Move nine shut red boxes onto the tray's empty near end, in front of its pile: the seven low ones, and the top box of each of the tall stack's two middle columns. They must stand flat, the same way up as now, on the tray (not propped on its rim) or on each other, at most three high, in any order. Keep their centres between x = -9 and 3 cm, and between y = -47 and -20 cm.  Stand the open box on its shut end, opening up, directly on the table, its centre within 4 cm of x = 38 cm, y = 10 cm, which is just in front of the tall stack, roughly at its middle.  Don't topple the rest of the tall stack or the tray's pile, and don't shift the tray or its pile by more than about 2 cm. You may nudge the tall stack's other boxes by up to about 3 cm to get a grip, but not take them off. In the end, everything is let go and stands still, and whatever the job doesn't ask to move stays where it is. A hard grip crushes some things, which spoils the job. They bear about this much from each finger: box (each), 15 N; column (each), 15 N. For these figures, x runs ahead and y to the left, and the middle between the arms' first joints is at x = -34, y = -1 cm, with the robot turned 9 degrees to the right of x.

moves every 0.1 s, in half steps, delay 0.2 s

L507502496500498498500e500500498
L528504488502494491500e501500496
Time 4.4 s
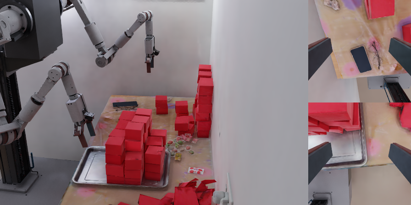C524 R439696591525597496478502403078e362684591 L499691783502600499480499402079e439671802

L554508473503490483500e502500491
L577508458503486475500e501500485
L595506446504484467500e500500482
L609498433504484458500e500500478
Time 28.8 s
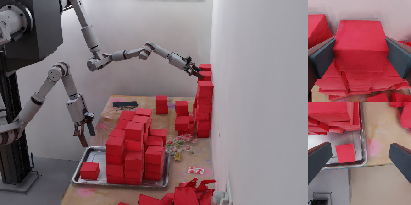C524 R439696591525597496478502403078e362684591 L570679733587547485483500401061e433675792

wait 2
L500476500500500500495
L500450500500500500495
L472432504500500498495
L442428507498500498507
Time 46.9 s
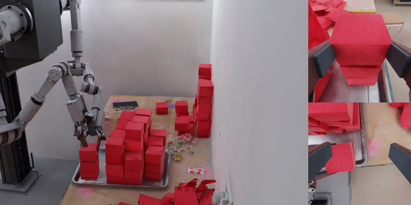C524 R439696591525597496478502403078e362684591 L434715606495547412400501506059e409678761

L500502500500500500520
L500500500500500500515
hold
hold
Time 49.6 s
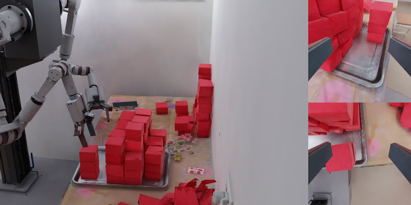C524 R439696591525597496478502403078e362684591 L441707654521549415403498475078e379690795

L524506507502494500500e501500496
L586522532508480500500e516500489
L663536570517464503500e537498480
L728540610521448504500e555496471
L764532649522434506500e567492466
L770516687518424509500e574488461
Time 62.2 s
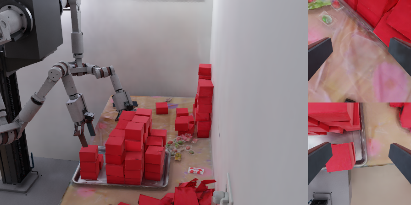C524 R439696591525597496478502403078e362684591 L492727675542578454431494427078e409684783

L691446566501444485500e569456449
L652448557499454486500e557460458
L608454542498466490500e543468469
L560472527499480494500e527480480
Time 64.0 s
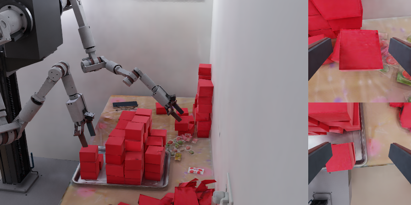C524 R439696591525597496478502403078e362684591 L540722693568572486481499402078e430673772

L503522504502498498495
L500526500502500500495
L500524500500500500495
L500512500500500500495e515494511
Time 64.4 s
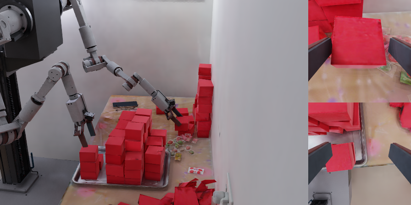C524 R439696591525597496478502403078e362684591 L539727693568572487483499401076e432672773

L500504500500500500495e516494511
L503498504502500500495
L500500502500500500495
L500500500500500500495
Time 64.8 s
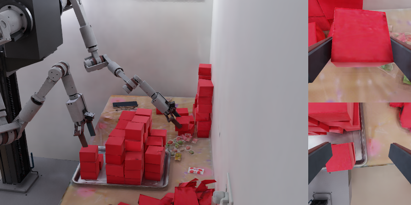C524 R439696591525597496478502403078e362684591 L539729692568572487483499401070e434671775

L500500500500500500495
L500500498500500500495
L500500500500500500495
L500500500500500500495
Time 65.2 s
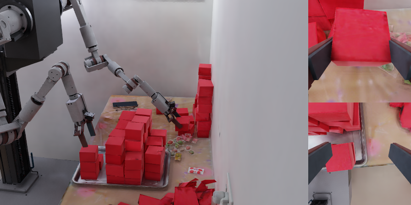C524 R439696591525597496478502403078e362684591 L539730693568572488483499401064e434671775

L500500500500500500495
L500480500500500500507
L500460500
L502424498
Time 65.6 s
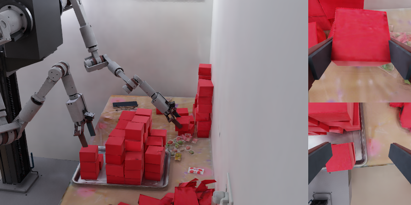C524 R439696591525597496478502403078e362684591 L539729693568572488483499401064e434671775

L500396500e531482510
L502432498e527484511
L504480497
hold
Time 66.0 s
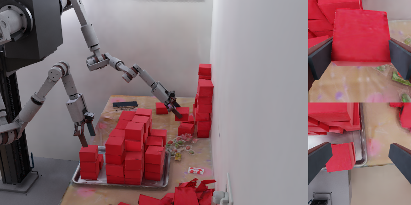C524 R439696591525597496478502403078e362684591 L540713693568572488483499401064e437669776

hold
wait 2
L489504496500504502500e496504503
L456516484502512508500e483514507
L413532472503524514500e468526513
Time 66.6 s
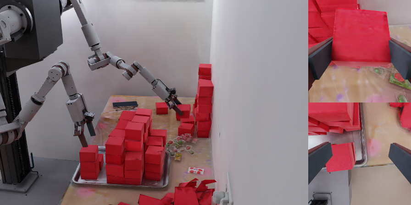C524 R439696591525597496478502403078e362684591 L540712692568572487482499402064e438669776

L371542458504536518500e451538520
L336544453502544522500e438544525
L309536450500552522500e428546529
L291522452496558521500e421546532
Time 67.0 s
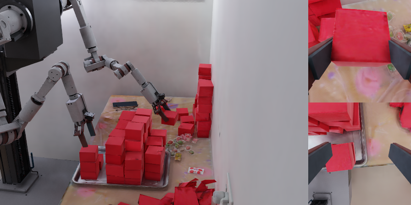C524 R439696591525597496478502403078e362684591 L518719685556579476462499408064e430674779

L285508457492560522500e417542533
L289492467489558518500e418536531
L308476477487552515500e424530529
L336470486488546511500e436522525
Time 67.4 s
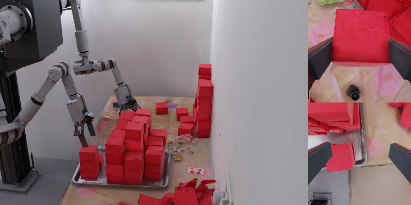C524 R439696591525597496478502403078e362684591 L475722676529584455427489433063e415683785

L378472492489534506500e451514518
L428482496493520504500e470508512
L471494500496508503500e487504505
L496498501
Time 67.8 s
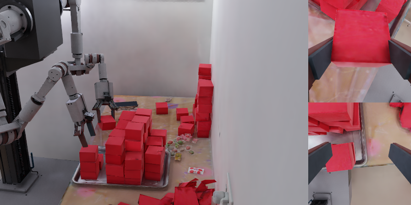C524 R439696591525597496478502403078e362684591 L444717673508582443411479459063e403687790

hold
hold
hold
L499502484500504498500e502498491
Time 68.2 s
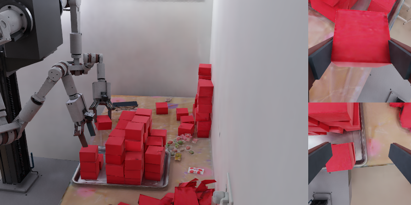C524 R439696591525597496478502403078e362684591 L442717673505581442411477461063e401688790

L495508446496514493500e511494471
L491512402491526487500e520488449
L484514369489534484500e531480429
L483514354488538480500e534472416
L482510357490536480500e534468414
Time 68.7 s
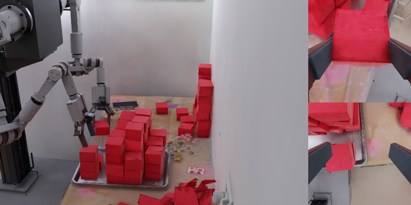C524 R439696591525597496478502403078e362684591 L440718658502578437405483475063e404686783

L483506373490532480500e531466420
L486502401491526484500e525470440
L493502442494514491500e515480462
L500500478499506496500e505492485
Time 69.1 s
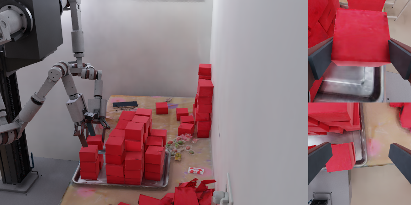C524 R439696591525597496478502403078e362684591 L437720630497573431400497501063e410680768

L499500496
hold
hold
hold
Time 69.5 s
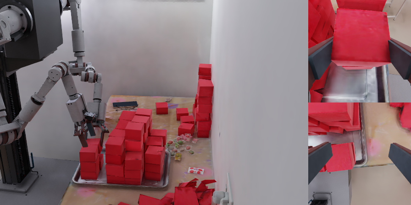C524 R439696591525597496478502403078e362684591 L436721625496572431400500506063e412678763

L501512496
L501524494
L501528494
L501528494e480502492
L501522494e478504492
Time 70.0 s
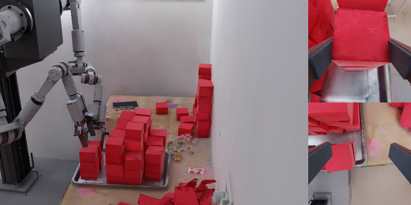C524 R439696591525597496478502403078e362684591 L436724624496572431400500506063e411678763

L497516495
L499512496
L500508498500500500516
L500502498500498500516
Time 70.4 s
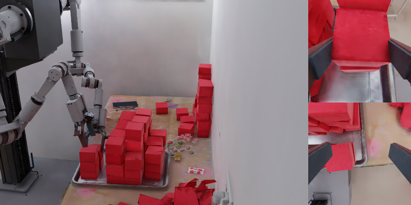C524 R439696591525597496478502403078e362684591 L436728623496572431400500506063e409678761

L500500500500500500512
hold
hold
hold
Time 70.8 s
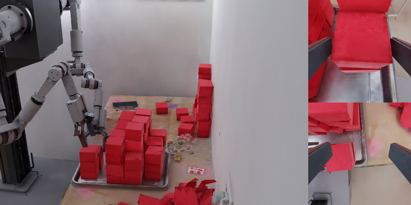C524 R439696591525597496478502403078e362684591 L436728623496572431400500506078e409678761

hold
L502452508
L501404516
L502432508
L500482500
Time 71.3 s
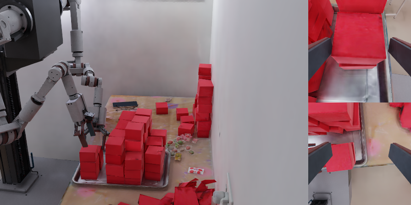C524 R439696591525597496478502403078e362684591 L436723625495573431400499506078e409678761

hold
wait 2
L503502516500494502500e488508513
L509504553502478508500e462526536
L516508599503464516500e435542562
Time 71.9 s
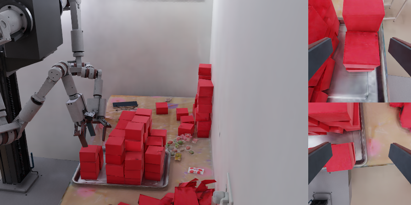C524 R439696591525597496478502403078e362684591 L437716625496572430400500505078e409678763

L518512631506456519500e419544575
L518510631505456517500e420536571
L510508592504470509500e445522550
L504504538501488504500e478508521
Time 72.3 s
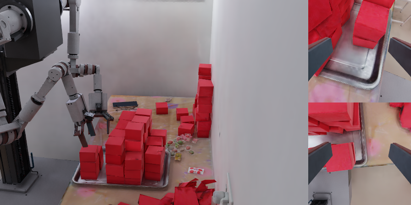C524 R439696591525597496478502403078e362684591 L441717646507574433403489478078e398685773

L499502506
hold
hold
hold
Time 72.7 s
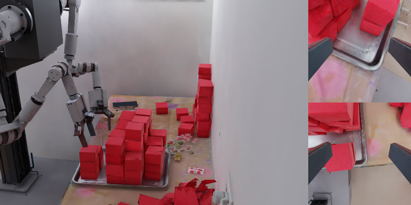C524 R439696591525597496478502403078e362684591 L441719655511575435406486469078e391688779

L518500509500494500500e500500500
L569506537502478500500e495502505
L632516578502456500500e490502510
L676522624504436499500e483504516
L698528677506422499500e477504519
L699528721505416497500e473504520
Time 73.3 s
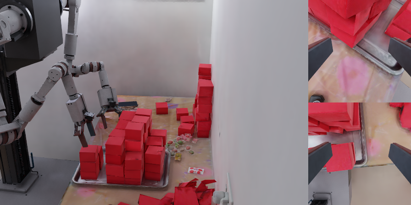C524 R439696591525597496478502403078e362684591 L462720666526576440416487447078e390688780

L682526757507414493500e472504522
L649518776508416490500e472504522
L610510774510424490500e473502518
L573502742508438490500e476500515
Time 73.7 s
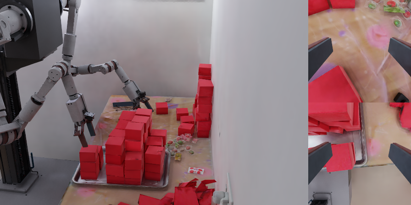C524 R439696591525597496478502403078e362684591 L502725715558576471463492407078e385689784

L542498689506452491500e480500512
L519496617505472495500e489500506
L505500544504490499500e496500503
L500500508
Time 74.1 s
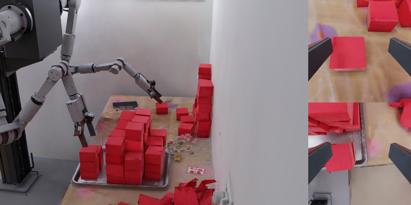C524 R439696591525597496478502403078e362684591 L516726761569572502505499400078e380689787

hold
hold
hold
L500512500
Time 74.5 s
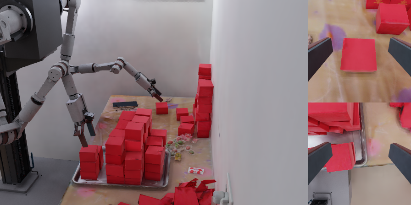C524 R439696591525597496478502403078e362684591 L517725764569572505507500400078e380689788

L500524502
L498530502500502500500e508506549
L496530503e509506557
L499528504
L498528502
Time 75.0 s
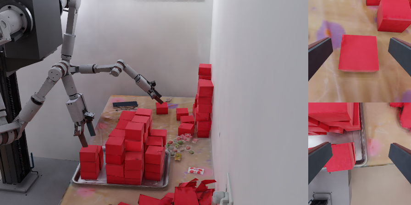C524 R439696591525597496478502403078e362684591 L517730765570572505507500400078e380690792

L498528502500502500500
L496524503e504502530
L498524502500502500495e506502529
L500528500500502500495
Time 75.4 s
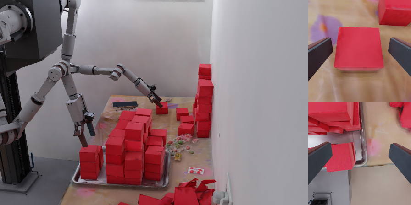C524 R439696591525597496478502403078e362684591 L517735764570571503506499400078e380690796

L498526500500500500495
L498514500502500500495
L500502500500500500495
L500500500500500500495
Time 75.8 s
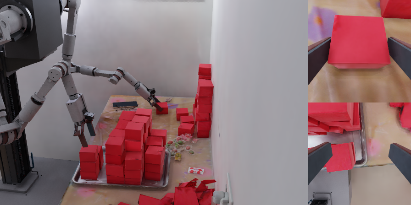C524 R439696591525597496478502403078e362684591 L516740764570571503505499400073e381690799

L500500502500500500495
L500500500500500500495
L500500500500500500495
L500500500500500502495
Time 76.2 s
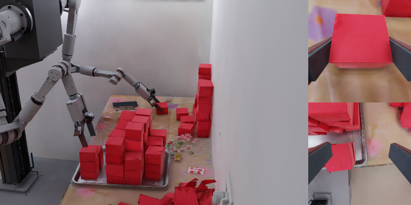C524 R439696591525597496478502403078e362684591 L516740764570571503505499400066e381690800

L500500500500500500495
L500500500500500500495
L498502500500500500495
hold
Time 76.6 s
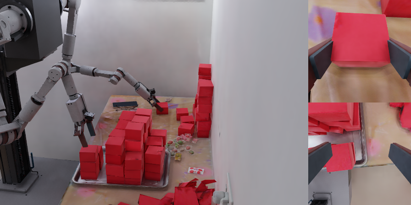C524 R439696591525597496478502403078e362684591 L516740764570571503505499400062e381690800

hold
L500480500500500500507
L502460500
L502424500e520500506
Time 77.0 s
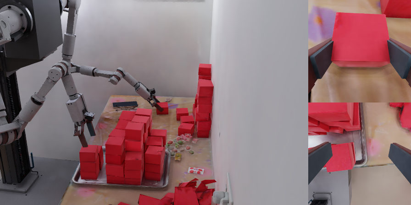C524 R439696591525597496478502403078e362684591 L516740765570572503505499400061e381690800

L500396500e527500505
L504430497
L503480495
hold
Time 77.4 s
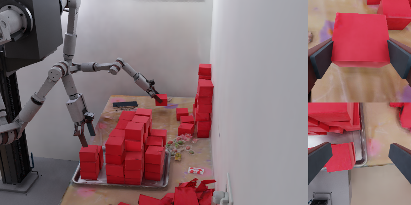C524 R439696591525597496478502403078e362684591 L516725765570572503505499400061e383690800

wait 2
L494498471498506502500e507500496
L479486392495526507500e520500488
L449466296490554510500e536498476
L409442227488576511500e548496466
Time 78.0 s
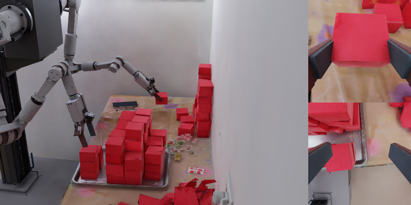C524 R439696591525597496478502403078e362684591 L514724759568573499500499400061e386690799

L357422202489592508500e557494460
L406446325495556503500e534496475
L381442342496560501500e536494475
L303424301498592498500e546490466
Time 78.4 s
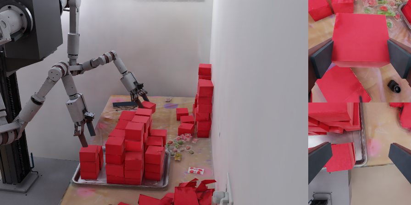C524 R439696591525597496478502403078e362684591 L493713707552576461449491414061e395689793

L276416316497596495500e547488462
L313438382499576494500e537488470
L384462440499546496500e523492481
L457486480500516498500e509496494
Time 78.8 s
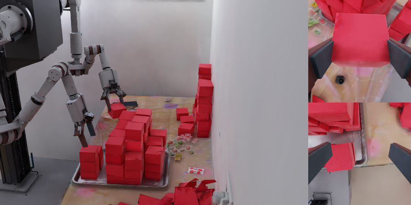C524 R439696591525597496478502403078e362684591 L454699672521576438410491458061e403687787

L493496495
hold
hold
hold
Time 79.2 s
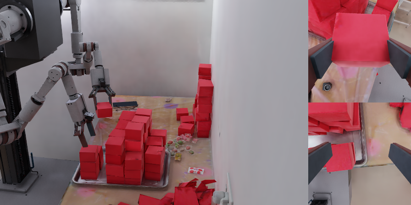C524 R439696591525597496478502403078e362684591 L445696667514575435405492471061e406686784

L498504488500504498500e504498497
L491514453499512496500e510494480
L482528412499522496500e520486457
L479534384497528495500e527478442
L477538374497528495500e530472435
L474540381497528495500e531468433
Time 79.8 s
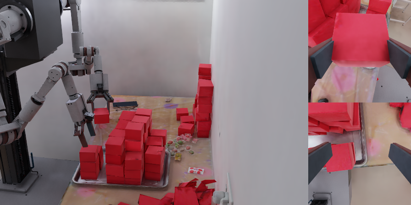C524 R439696591525597496478502403078e362684591 L442700654508574433402495483061e408684779

L479534394497526495500e527468440
L484528420497518496500e520472449
L492514451498510498500e512482469
L496506482e506492489
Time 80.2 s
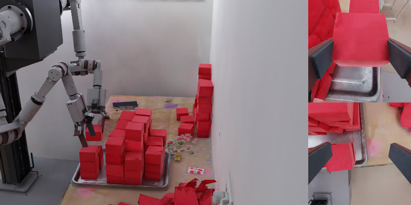C524 R439696591525597496478502403078e362684591 L437708630497572431400499502061e414678766

hold
hold
hold
hold
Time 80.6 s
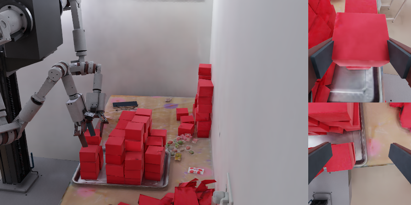C524 R439696591525597496478502403078e362684591 L436709626496572430400499506061e415677763

L501512496
L501524494
L499528494
L499528494e476506493
L499520496e476506491
L497514495
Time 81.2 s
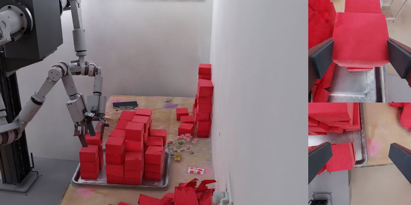C524 R439696591525597496478502403078e362684591 L437713625496571430400500506061e415677763

L499514494
L500508498500500500518
L500502500500500500518
L500500500500500500514
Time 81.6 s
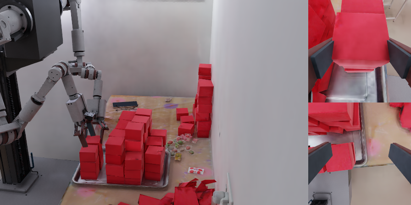C524 R439696591525597496478502403078e362684591 L436716624496571430400500506063e412677762

hold
hold
hold
hold
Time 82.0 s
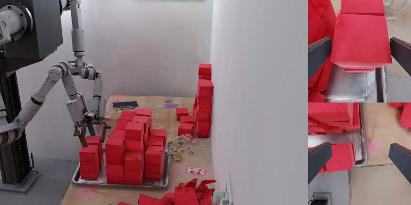C524 R439696591525597496478502403078e362684591 L436716624496571430400500506078e412677761

L502452508
L501404516
L504430507
L502482500
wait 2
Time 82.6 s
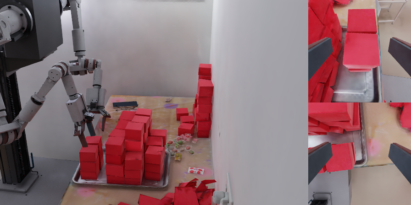C524 R439696591525597496478502403078e362684591 L437703625496571430400500506078e413676761

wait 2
L501506516500494500500e484512511
L507518554499482504500e443536540
L510536602498468509500e398556571
L513548638500460510500e369556589
L508546643504462509500e372542585
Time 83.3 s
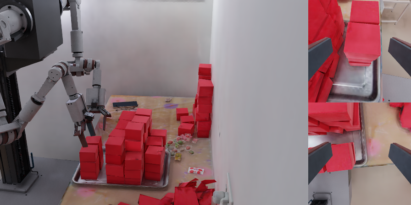C524 R439696591525597496478502403078e362684591 L438706633501571429400499496078e406680766

L502532604504474507500e412522558
L498514543501490504500e462508526
L500504510
hold
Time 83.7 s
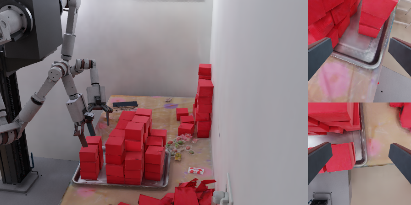C524 R439696591525597496478502403078e362684591 L439715657513572432404493474078e385688780

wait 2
L511508502502496500500e505500497
L545530511509488502500e527498495
L591554527518478507500e559492488
L637568544522466508500e587486485
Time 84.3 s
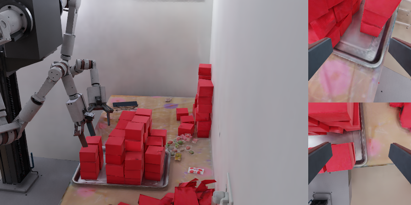C524 R439696591525597496478502403078e362684591 L442716658514573433405493471078e386688780

L676572563524456509500e607478483
L707566585527446511500e622466480
L727546604524436509500e632452476
L731524617522430510500e634440477
